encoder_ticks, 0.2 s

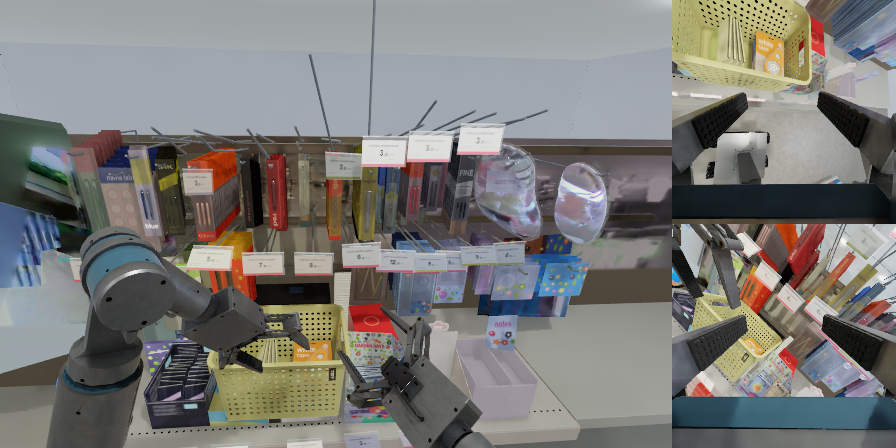R joints 91 -114 -100 -126 12 51 -71, 486 -52 389, 92 39 -8, 35 -69 63, 93. L joints -130 -112 126 -118 -8 125 -61, 505 84 315, 46 -39 -79, 7 -88 47, 89. Torso joints 386. Base. Camera 39 0 745, 94 -1 -34, -1 -100 2
3084,747,909,620,2181,2624,1235,93,565,772,3481,704,1958,3467,1353,89,386,0,0,2048

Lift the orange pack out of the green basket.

3084,747,909,620,2181,2624,1235,93,565,772,3481,704,1958,3467,1353,88,386,10,2,2045
